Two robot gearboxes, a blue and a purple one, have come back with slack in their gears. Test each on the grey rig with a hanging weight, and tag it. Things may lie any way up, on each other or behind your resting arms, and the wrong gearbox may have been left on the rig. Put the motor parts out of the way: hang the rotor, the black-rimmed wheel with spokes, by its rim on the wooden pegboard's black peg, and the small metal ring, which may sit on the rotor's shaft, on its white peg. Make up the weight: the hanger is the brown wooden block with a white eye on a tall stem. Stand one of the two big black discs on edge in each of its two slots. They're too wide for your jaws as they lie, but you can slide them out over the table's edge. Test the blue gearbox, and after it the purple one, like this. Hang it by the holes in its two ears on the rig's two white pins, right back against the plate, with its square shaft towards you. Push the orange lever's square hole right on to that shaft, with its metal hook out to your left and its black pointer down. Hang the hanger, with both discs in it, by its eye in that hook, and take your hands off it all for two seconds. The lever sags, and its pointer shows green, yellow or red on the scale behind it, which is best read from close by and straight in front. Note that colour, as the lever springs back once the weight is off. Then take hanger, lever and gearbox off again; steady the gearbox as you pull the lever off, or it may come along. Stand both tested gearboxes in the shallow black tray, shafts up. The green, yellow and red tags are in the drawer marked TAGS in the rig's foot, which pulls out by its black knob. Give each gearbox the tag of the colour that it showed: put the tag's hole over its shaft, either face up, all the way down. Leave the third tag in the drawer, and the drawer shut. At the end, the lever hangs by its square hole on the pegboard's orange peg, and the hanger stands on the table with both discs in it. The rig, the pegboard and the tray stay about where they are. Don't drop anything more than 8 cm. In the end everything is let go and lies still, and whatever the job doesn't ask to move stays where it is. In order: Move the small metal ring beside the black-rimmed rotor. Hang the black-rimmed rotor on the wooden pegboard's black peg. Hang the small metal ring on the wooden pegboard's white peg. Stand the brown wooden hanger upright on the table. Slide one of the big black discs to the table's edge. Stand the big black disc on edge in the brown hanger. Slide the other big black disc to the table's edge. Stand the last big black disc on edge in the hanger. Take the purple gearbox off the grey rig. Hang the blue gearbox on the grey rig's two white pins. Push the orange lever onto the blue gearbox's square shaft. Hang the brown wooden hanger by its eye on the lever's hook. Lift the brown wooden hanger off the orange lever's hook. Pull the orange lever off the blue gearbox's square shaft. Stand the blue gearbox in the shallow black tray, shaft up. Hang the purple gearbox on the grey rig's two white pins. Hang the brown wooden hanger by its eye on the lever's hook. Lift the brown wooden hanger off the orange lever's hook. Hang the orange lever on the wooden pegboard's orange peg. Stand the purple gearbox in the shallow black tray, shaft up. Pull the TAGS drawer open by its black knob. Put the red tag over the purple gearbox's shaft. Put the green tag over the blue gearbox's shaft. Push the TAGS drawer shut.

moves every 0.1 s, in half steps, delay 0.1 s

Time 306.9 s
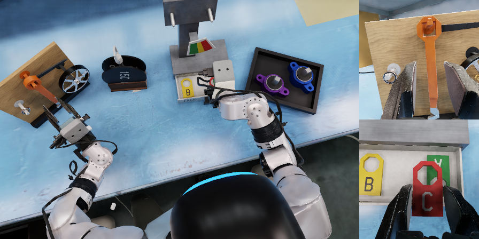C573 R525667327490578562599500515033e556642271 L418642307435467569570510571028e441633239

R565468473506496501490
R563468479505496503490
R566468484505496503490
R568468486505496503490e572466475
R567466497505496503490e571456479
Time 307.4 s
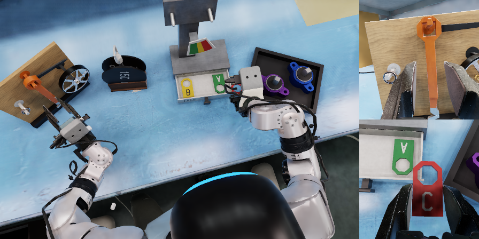C573 R541663321489578562598500518033e568640265 L418642307435467569570510571028e441633239

R570466510505496503490
R566466517505498505490
R573470523504500501490
R569472528504500501490e539452493
R563476529e538450495
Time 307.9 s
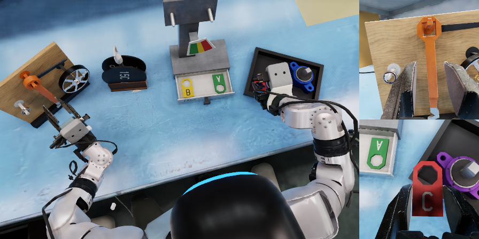C573 R555658322484578561597501523033e580632261 L418642307435467569570510571028e441633239

R553478528506502500490
R533482523506502501490
R534486521506504500490
R532490521506504500490
R530492520506504500490e514476495
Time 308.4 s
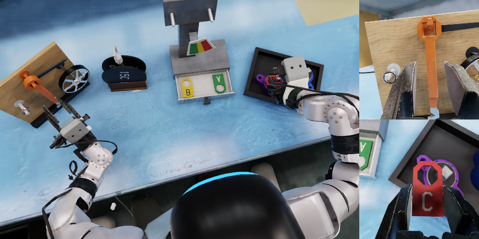C573 R563657325483578560597502525033e585625261 L418642307435467569570510571028e441633239

R528492520507504498490e514478495
R525494517506504500490
R522494518506502500490
R526492519507502498490
R523490516505504497490
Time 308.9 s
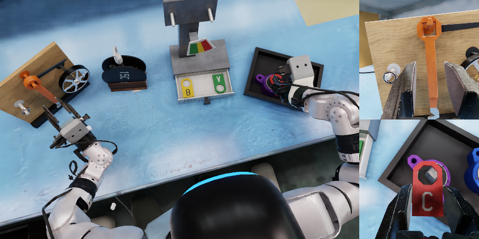C573 R567658326483578561597502525033e587623260 L418642307435467569570510571028e441633239

R517488513505504497490
R512486511505504497490
R512484511507504498490
R512484511506504500490
R510484511506502500490
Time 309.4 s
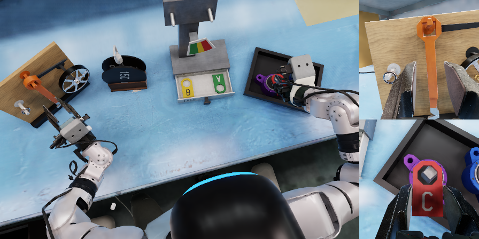C573 R568659327483578561597502525033e587622260 L418642307435467569570510571028e441633239

R508486510506502500490
R506490508
R503496503
hold
hold
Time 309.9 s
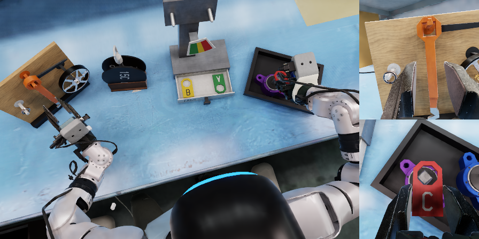C573 R569657328484576563597501523033e587621260 L418642307435467569570510571028e441633239

hold
hold
R498506500
R494510500
R492514500
R492514498
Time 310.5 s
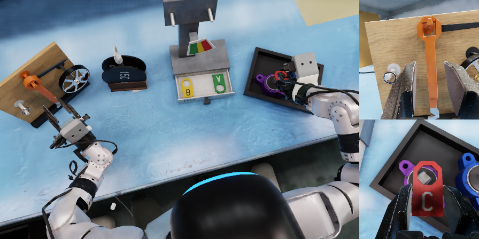C573 R569658328484576563597501523033e587622259 L418642307435467569570510571028e441633239

R496506499
R498504500
R496504499
R496504499
R496504499
hold
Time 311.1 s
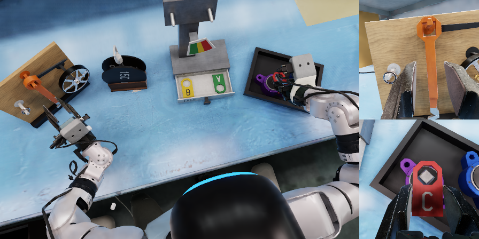C573 R569659328484576563597501524033e587622259 L418642307435467569570510571028e441633239

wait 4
R500504500
R500508500
R502512500
R502514500
R504518499
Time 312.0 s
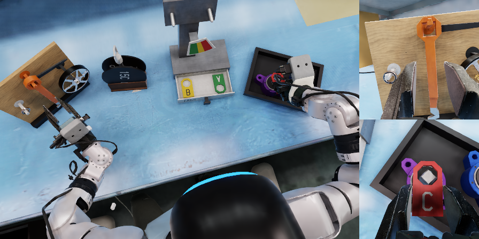C573 R568660328484576563597501524033e587623259 L418642307435467569570510571028e441633239

R502520499
R502520499
R503524495
R503522497
R502520499
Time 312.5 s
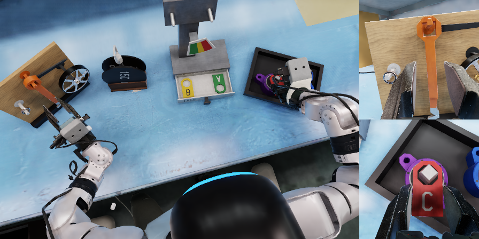C573 R568664328484576563597501524033e586624259 L418642307435467569570510571028e441633239

R502516499
R502508499
R503504497
R503504497
R502504499
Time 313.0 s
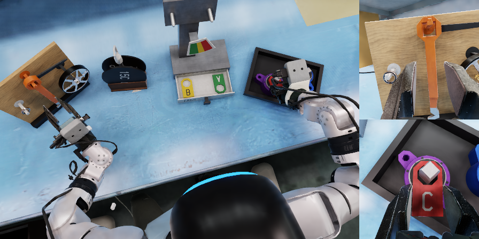C573 R568665328484576563597501524033e586625258 L418642307435467569570510571028e441633239

R500502498
R500502498
R500502498
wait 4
R500502498500500500516
R500502498500500500516
R500500500500500500513
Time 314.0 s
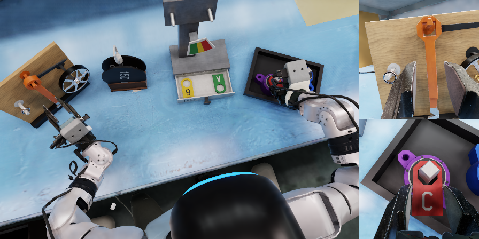C573 R569666328484576563597501523040e586625258 L418642307435467569570510571028e441633239

R499496504
R499496504
R500496502
hold
R502468486
R504440468
R471444470498500501470
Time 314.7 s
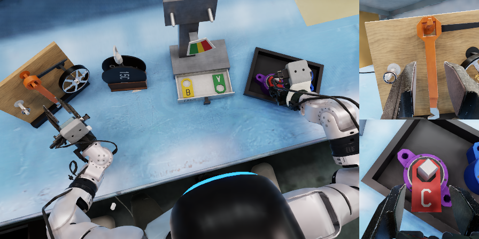C573 R569664327485576563597500523047e586625258 L418642307435467569570510571028e441633239

R438458486498502501470
R423478493495500503483
R424498491490500499500
R421508492488500499500
R415512495487500501500
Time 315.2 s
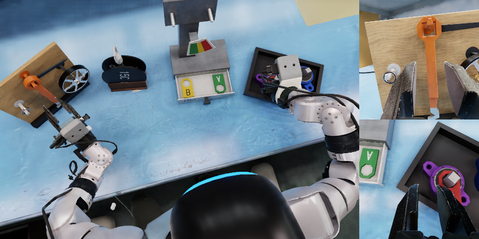C573 R556655326486576564598500522018e583627263 L418642307435467569570510571028e441633239

R442514493489502501500
R444522494488502499500
R436528498488504499500
R423528501487504501500
R445526498488504499500
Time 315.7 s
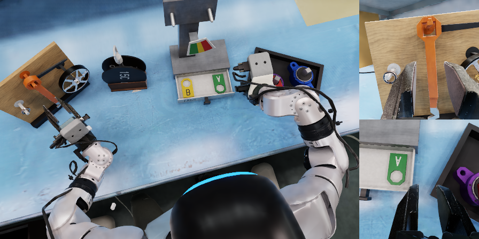C573 R541657327487579560598501520018e575630272 L418642307435467569570510571028e441633239

R459524498488504497500
R466524497491502496500
R463522499490502498500
R469518500492502498500
R473514499494502499500
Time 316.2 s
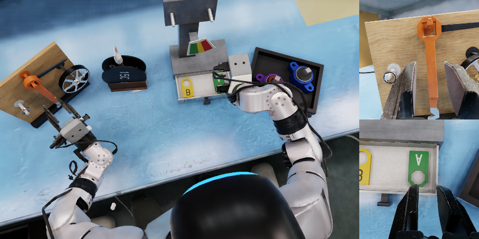C573 R532661327489583555599502517018e566635276 L418642307435467569570510571028e441633239

R478512498
R477510500496500499500
R479508501
R477508500496500499500
R480508499
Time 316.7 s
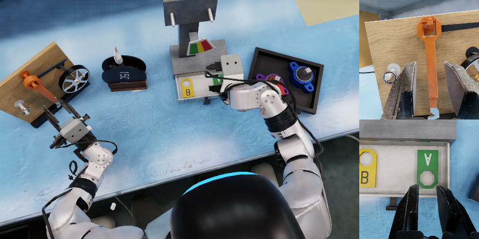C573 R528664327490585552599502515018e562635277 L418642307435467569570510571028e441633239

R484506500
R490502499
R490500499
R490498499
R490498499
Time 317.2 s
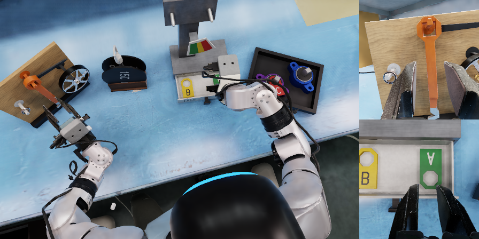C573 R527665327492585551599502514018e560636278 L418642307435467569570510571028e441633239

R490498499
R492500498
R496500499
hold
hold
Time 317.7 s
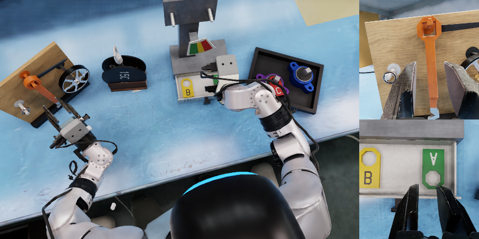C573 R526665327491585551599501515018e560636278 L418642307435467569570510571028e441633239

R499516506
R497528512498500500500
R501528511
R503526511
R501524511
R501522511
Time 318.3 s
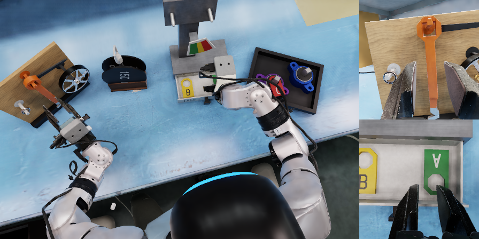C573 R525669329491586551599502515018e559636278 L418642307435467569570510571028e441633239

R500514506e486508497
R500512506e487510495
R502514507
R509518506
R503518505
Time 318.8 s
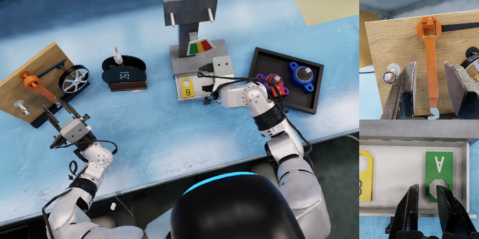C573 R525673330491586551599502515018e557637278 L418642307435467569570510571028e441633239

R501516502
R502510500
R500504500
hold
hold
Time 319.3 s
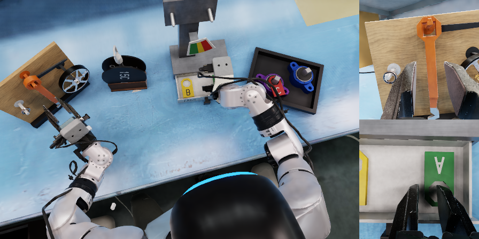C573 R525675331491586551599502515018e557637278 L418642307435467569570510571028e441633239

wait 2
R500502498500500500482
R500502498500500500482
R499502498500500500494
R499502498498500500494
R500502498498500500494
R493500496
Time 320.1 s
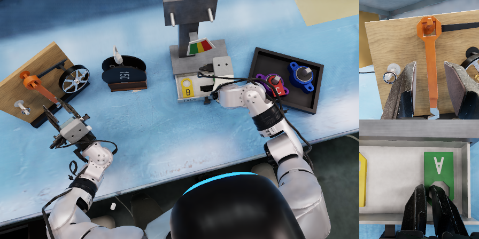C573 R526675331492585551599501514007e557637278 L418642307435467569570510571028e441633239

R485498496
R477500494
R474502495
R482502497
R492502500
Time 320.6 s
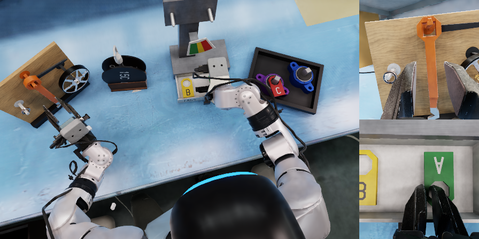C573 R522675330492586551599501514006e554638278 L418642307435467569570510571028e441633239

R498502500500500500514
R498502500500498500509
R500502500500500500505
R504502501
R504502499
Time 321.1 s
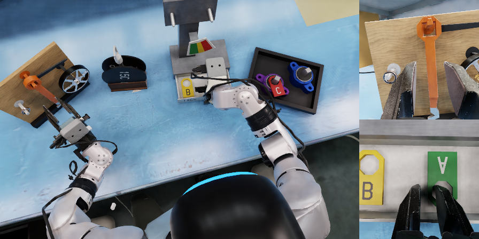C573 R521675330491586551599502515015e554638278 L418642307435467569570510571028e441633239

hold
R502488499
R502476499
R503474503506500501526
R503476511515498506526
R507480514517500504514
R510482517519500505500
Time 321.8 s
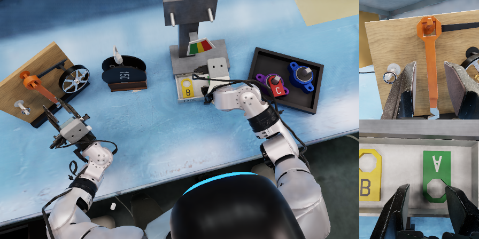C573 R522673330492585553599500515039e555638277 L418642307435467569570510571028e441633239

R508482517519500505500
R508484517519500505500
R503484513514500503500
R499486510510502502500
R498488508
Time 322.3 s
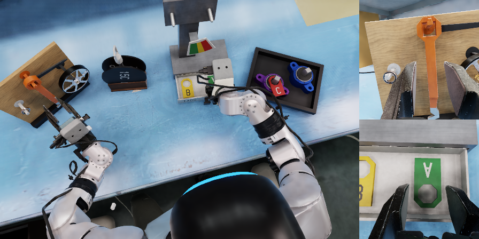C573 R524672331490579560599501515040e558639275 L418642307435467569570510571028e441633239

R498490508
R497490505
R499492504
R499494504
R499496504
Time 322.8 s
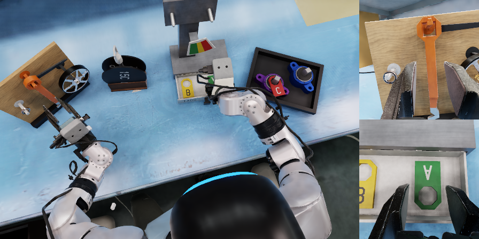C573 R524671332490578562599501515040e558639275 L418642307435467569570510571028e441633239

R501498502
hold
R501504502
R501510504
R503516505
R503520505
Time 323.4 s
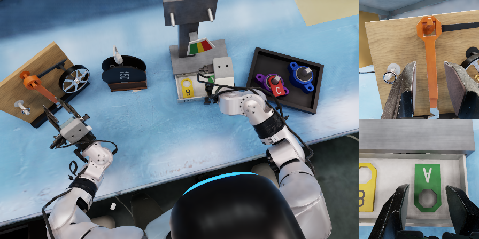C573 R524671333490577562599502514040e558639275 L418642307435467569570510571028e441633239

R501516502
R504516501
R501516502500498498500
R502514500
R504510499
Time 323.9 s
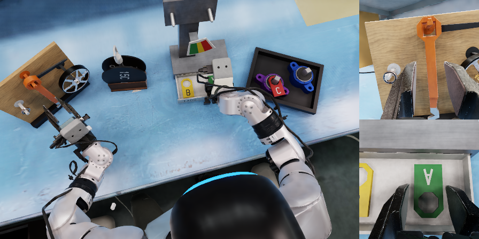C573 R524674334489577563599502515040e558639275 L418642307435467569570510571028e441633239

R505508497
R505506497
R503506497
R503506497
R503506497
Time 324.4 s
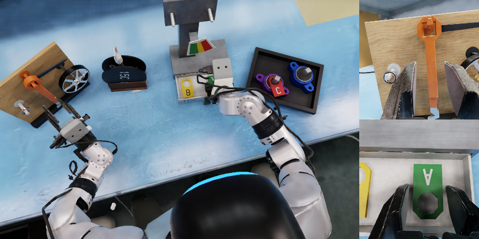C573 R524674334489577563599501515040e558639275 L418642307435467569570510571028e441633239

R502504499
hold
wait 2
R500502498498500500460
R500502498498500500460
R497502497498498501468
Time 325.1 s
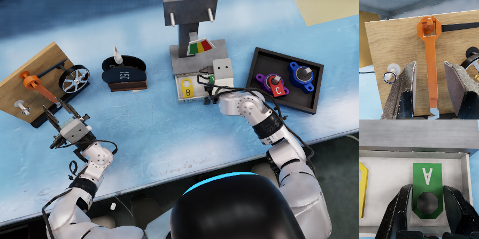C573 R525675334490577563599501515033e559639275 L418642307435467569570510571028e441633239

R499502498498498501468
R499502498498498501468
R501470496
R503440497
R535422492
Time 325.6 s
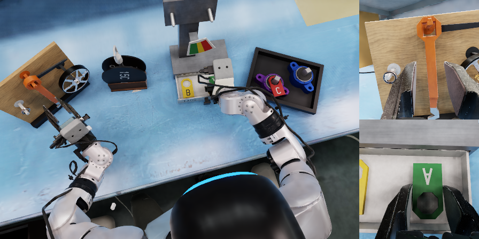C573 R525673333490579561599501516033e560638275 L418642307435467569570510571028e441633239

R567416490505498503490
R580430486505498503490
R568442486505496503490
R563450487505496505490
R568454493505496503490
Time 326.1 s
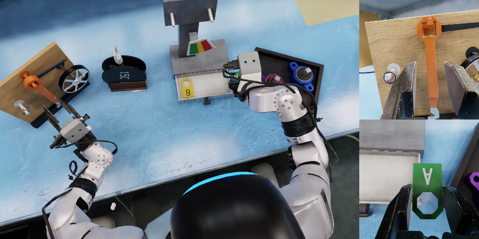C573 R541661330490579561599499517033e570634273 L418642307435467569570510571028e441633239

R569456495505496503490
R569456497505498503490
R573462504505498503490
R578466512505498503490
R586472518
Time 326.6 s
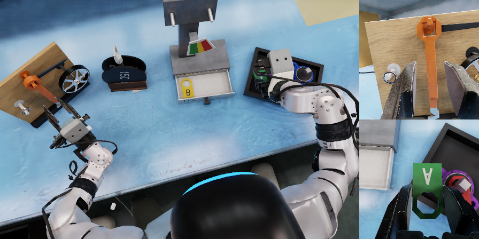C573 R556654328486578561598501521033e580627268 L418642307435467569570510571028e441633239

R588478527504502499490e537444483
R586484535504500499490e534436488
R584488542506500500490
R577496545
R577496545507500498490
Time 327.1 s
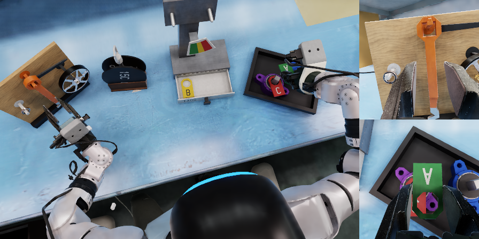C573 R573652333484579560598503522033e587617266 L418642307435467569570510571028e441633239

R570496541507500496490
R561496534505500495490
R542494521
R535498517503502495490
R531500516
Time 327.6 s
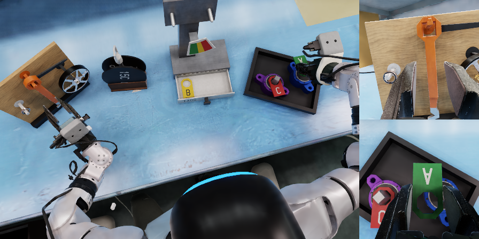C573 R583654339484578560597503523033e586612269 L418642307435467569570510571028e441633239

R530500518505502497490
R525502515
R524500512505500497490
R521498514507500498490
R521498514507500498490
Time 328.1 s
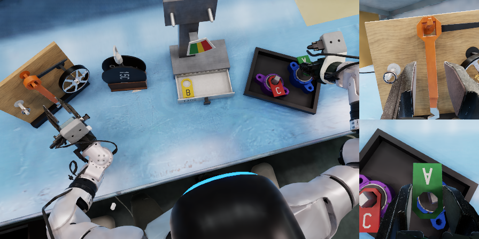C573 R588657341484579560597503523033e585612271 L418642307435467569570510571028e441633239

R519496515505500497490
R515492512505500495490
R512492509505500495490
R509490506
R509488506
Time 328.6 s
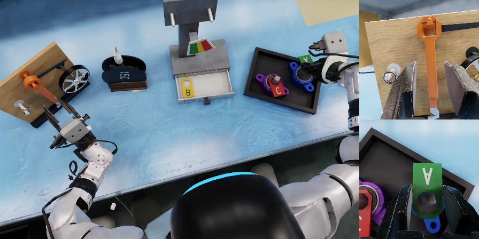C573 R589658342484578560597502523033e584613272 L418642307435467569570510571028e441633239

R507488506
R509488506
R507490506
R505490505
R503492503
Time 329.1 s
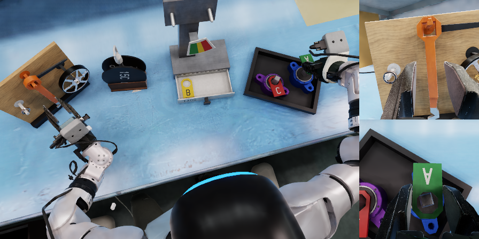C573 R590658342485578561597501523033e584613272 L418642307435467569570510571028e441633239

R501496502
hold
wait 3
R500504500
R498506500
R498510500
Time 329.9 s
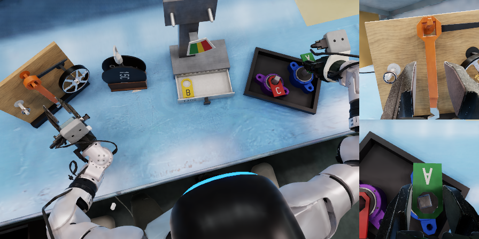C573 R590657343485577562597501523033e584613272 L418642307435467569570510571028e441633239

R496514499
R494518499
R499520498
R499520498
R499520498
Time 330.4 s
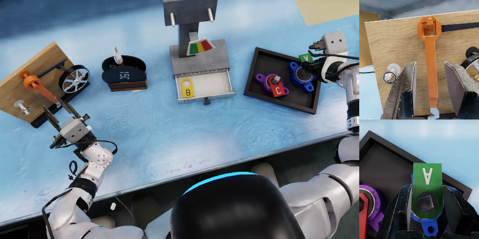C573 R590658343485577562597501523033e584614272 L418642307435467569570510571028e441633239

R497526495
R499528496496500499490
R499526498
R499524496
R497522497
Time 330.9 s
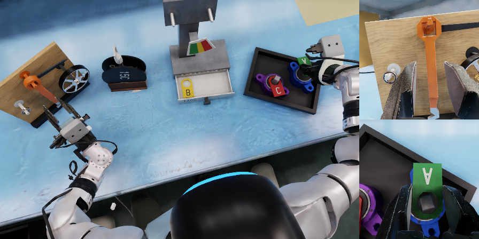C573 R590662343485577562597500523033e583615272 L418642307435467569570510571028e441633239

R497522497
R499522498
R499516496
R499512496
R496506499
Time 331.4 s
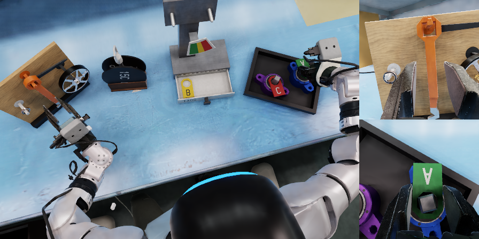C573 R590665343485577562597500523033e582617272 L418642307435467569570510571028e441633239

R497506497
R497506497
R496504499
R496504499
R498504500
hold
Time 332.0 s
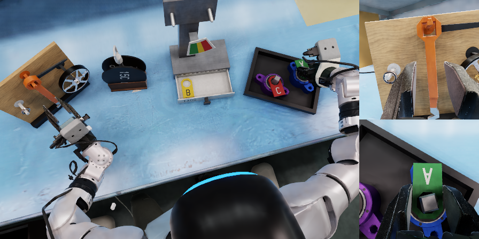C573 R590666343485578561597500523033e582617273 L418642307435467569570510571028e441633239

hold
hold
hold
R500498500500500500516
R500498500500500500516
R500500500500500500513
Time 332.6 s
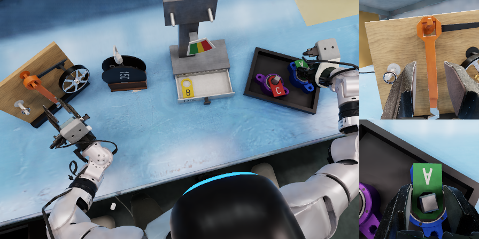C573 R590666343485578561597500523040e582617272 L418642307435467569570510571028e441633239

hold
hold
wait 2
R501468482
R503438466
R473440454503500503460
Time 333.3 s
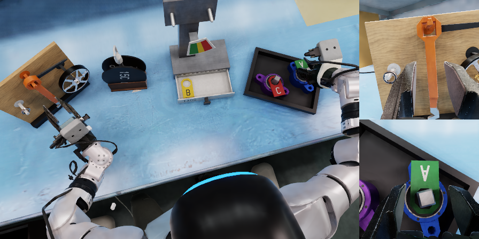C573 R591663340487578561597499523047e584616270 L418642307435467569570510571028e441633239

R441454456509500506460
R427462456513500507467
R427458463515500506486
R427464465515500506500
R428474459513502505500
